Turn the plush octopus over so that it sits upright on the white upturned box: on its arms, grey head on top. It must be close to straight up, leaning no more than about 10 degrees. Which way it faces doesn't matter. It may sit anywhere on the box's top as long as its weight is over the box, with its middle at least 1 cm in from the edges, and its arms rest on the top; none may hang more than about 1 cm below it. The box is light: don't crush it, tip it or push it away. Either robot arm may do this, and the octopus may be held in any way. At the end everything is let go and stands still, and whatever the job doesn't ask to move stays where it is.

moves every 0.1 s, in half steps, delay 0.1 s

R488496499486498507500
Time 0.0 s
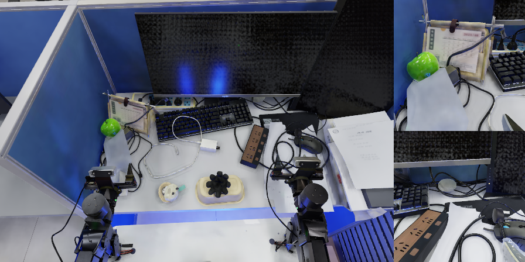C556 R580691351499510600600505501088 L427694342496513599600502503087

R474492499471496515500
R468488496463496518500
R470494496461498520500
R470498494461498520500
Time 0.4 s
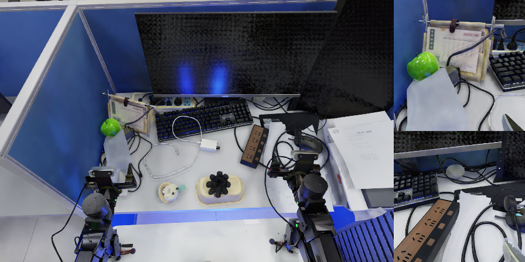C556 R574689351493530595599515502088 L427694342496513599600502503087

R470498492461498520500
R468498490461496520500
R466498490461496520500
R464500490459496520500
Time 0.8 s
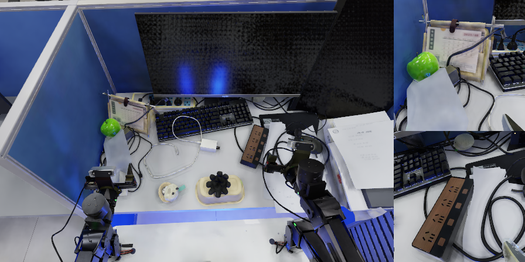C556 R568688350486552584596527499088 L427694342496513599600502503087

R463500488459494522500
R463500486461494522500
R461500486461494522500
R461502486461494520500
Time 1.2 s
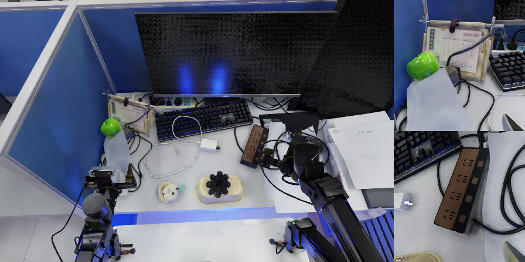C556 R561687348476569568592539493088 L427694342496513599600502503087

R461502484459494520500
R461502482459494522500
R459502482459494522500
R461502480461494522500
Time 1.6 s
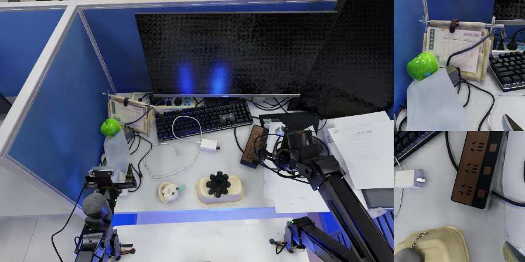C556 R554688346465581547587547485088 L427694342496513599600502503087

R461502480461494522500
R461502480459494522500
R461504480459494522500
R463504478459494522500
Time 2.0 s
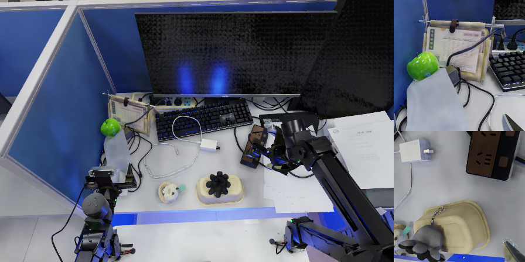C556 R547689344453585525581553475088 L427694342496513599600502503087

R463504478459494522500
R465504478461494522500
R465504476461494522500
R465502476459494522500
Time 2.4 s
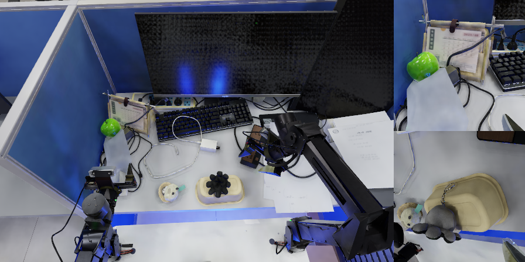C556 R541691341442582502576555464088 L427694342496513599600502503087

R465504478459494524500
R467504476459494524500
R467504476459494524500
R479498483475496517500
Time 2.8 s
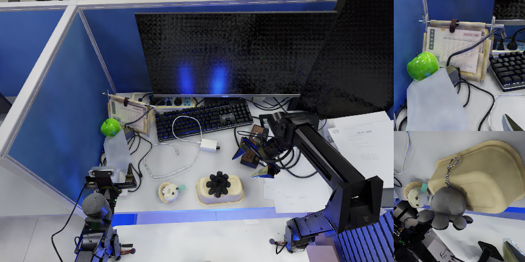C556 R535694338433572480570553452088 L427694342496513599600502503087

R481498485477496515500
R481498485475496515500
R481502483473496517500
R487494487483498513500
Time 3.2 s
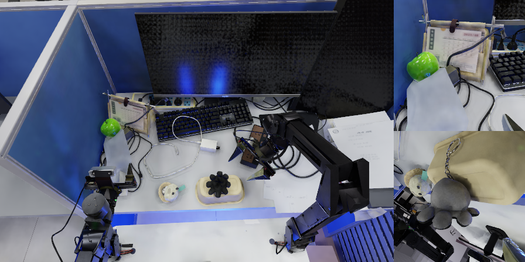C556 R532695337429563470568550446088 L427694342496513599600502503087

R487494489485498511500
R487496487481498511500
R485498487477498513500
R485496487479498513500
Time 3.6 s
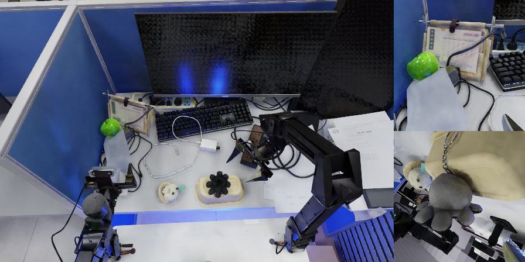C556 R530697336426557463566548442088 L427694342496513599600502503087

R489494489483498511500
R492492492490500507500
R494490492494500506500
R496488494496502506500
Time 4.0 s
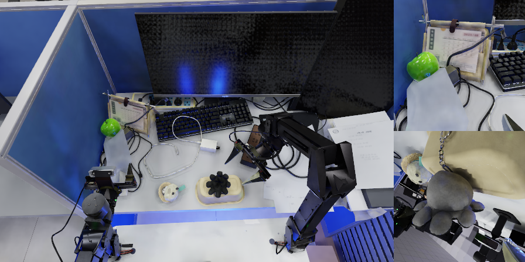C556 R529697335425553460565547440088 L427694342496513599600502503087

R496490494496502504500
R496490494496502504500
R496490494
R498492494
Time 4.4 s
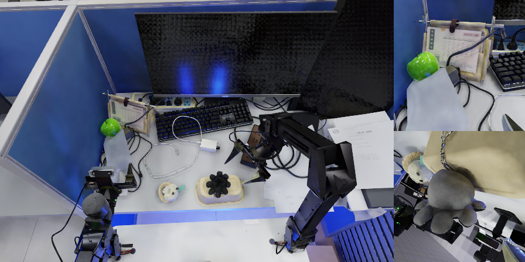C556 R529697335424552460564548440088 L427694342496513599600502503087

R498494496
hold
hold
hold
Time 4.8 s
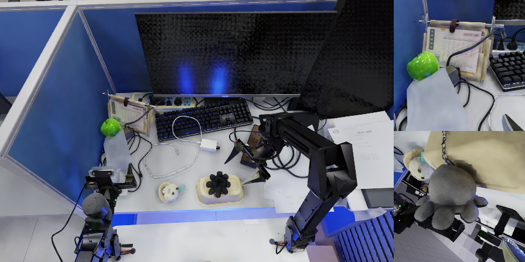C556 R529696335424550460564548439088 L427694342496513599600502503087

hold
R484512497
R472522497
R472522499
R478518501502504500500
R480516499
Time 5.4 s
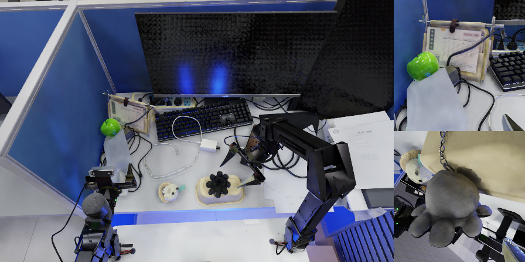C556 R524700333424550459564547439088 L427694342496513599600502503087

R480512499
R484510499
R488508499
R488508499
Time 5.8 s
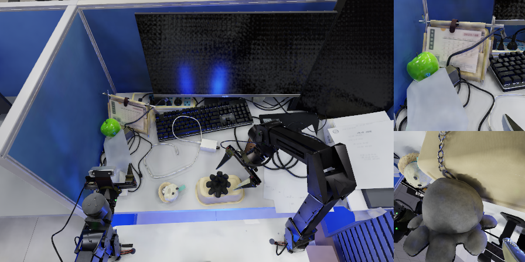C556 R521702332424551460563547438088 L427694342496513599600502503087

R486508499
R486508499
R490506501
R496502504502502502460
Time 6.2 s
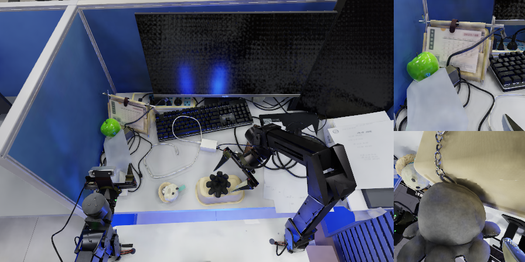C556 R519703331424551460563546438088 L427694342496513599600502503087

R498500504502502502460
R498500504502502502460
R498500504502500500460
R500500504502500500460
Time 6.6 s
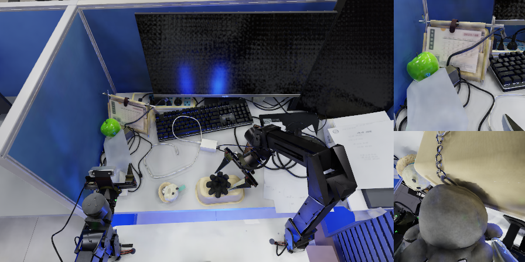C556 R519703331423550460563547438068 L427694342496513599600502503087

R500500504502500500460
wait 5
R500488500502498500490
R500474500504496502490
R502462498516490509490
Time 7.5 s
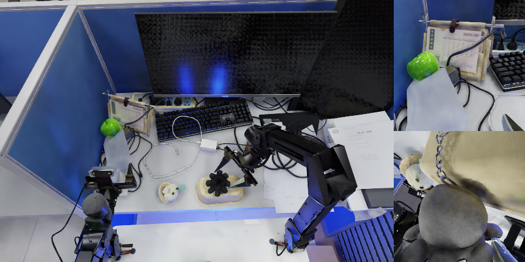C556 R519701332423550461563548439068 L427694342496513599600502503087

R502458496527482513490
R502474496543470522490
R502490496555462527490
R502498496570452536490
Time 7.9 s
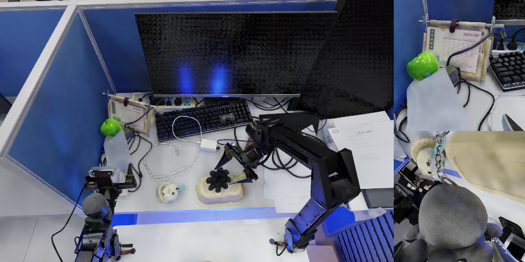C556 R519696332423550461563568463068 L427694342496513599600502503087

R500500498580446540490
R500500498586444543490
R500500498586442544490
R500500498588442545490
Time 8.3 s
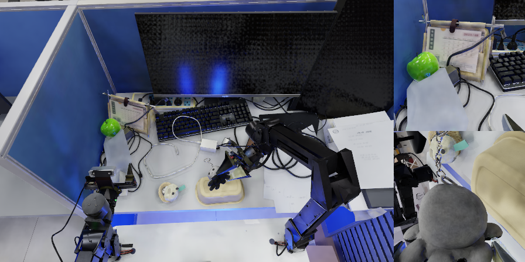C556 R519695331423550460545586522068 L427694342496513599600502503087

R500500498588442545490
R500500498588442545490
R500500496588442545490
R500500496580448540490
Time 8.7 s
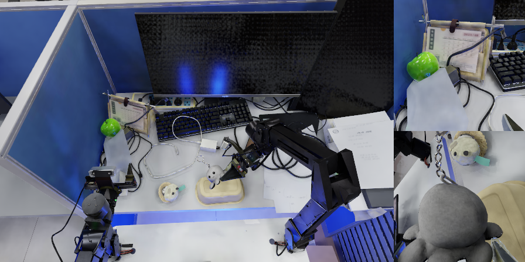C556 R519696331424551460505566575068 L427694342496513599600502503087

R500498498570452536490
R502502498552478533490
R502504498536502534490
R504506502526514537490
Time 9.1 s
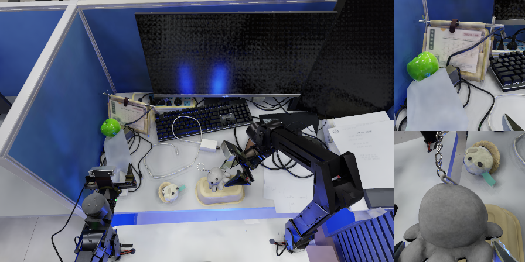C556 R520697329420549465481535592068 L427694342496513599600502503087

R504506508524518541490
R508514506522518539490
R508514506524518539490
R508516508522516537490
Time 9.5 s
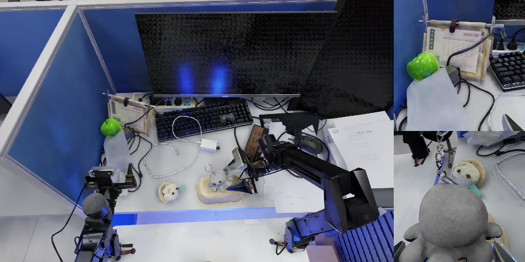C556 R522701329409535479486520597068 L427694342496513599600502503087

R508516508522514533490
R508516508521510529490
R506512506517508525490
R504504506513506517490
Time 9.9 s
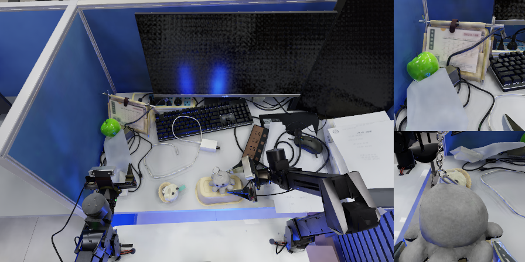C556 R524707330402518493494506600068 L427694342496513599600502503087

R502500504511504515490
R500504502509504513490
R500506502509504511490
R500500504510502509490
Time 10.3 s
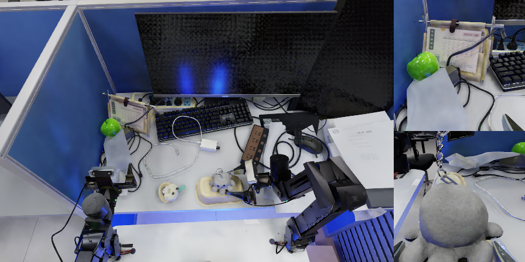C556 R524709330401511497497501600068 L427694342496513599600502503087

R502500502508502508490
R502506500506502508490
R500504500508502506490
R500496500508502504490
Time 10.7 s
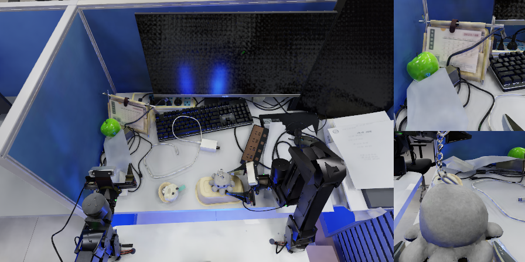C556 R524711331400507499499499600068 L427694342496513599600502503087

R500496500
hold
hold
hold
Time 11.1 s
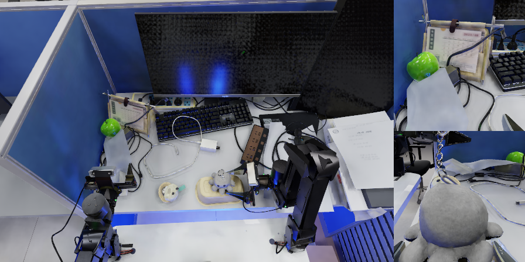C556 R524710331400506499499497600068 L427694342496513599600502503087

hold
hold
hold
hold
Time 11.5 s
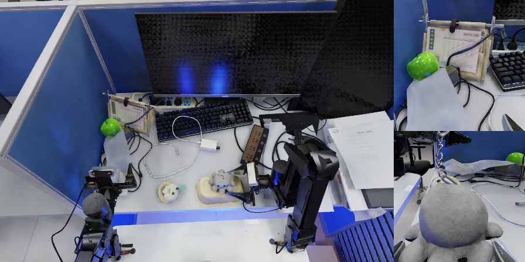C556 R524710331400505499499497600068 L427694342496513599600502503087

R500500500500500500520
R500500500500500500520
R500500500500500500516
hold
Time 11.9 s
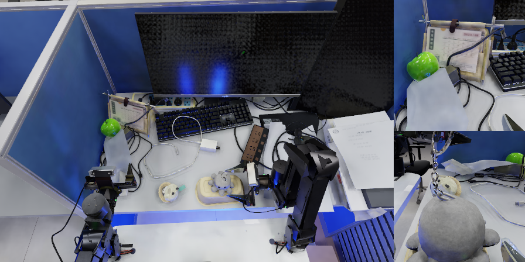C556 R524710331400505499499497600086 L427694342496513599600502503087

hold
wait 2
R516494501500504498500
R530488502500508496500
R544476504498516494500
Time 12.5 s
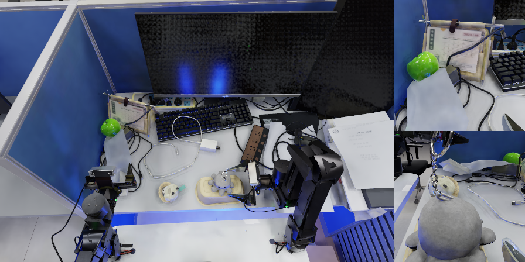C556 R527708332400507503503496600087 L427694342496513599600502503087

R554468507494524492500
R547458516493526488500
R539456522489528485500
R521478515489518489500
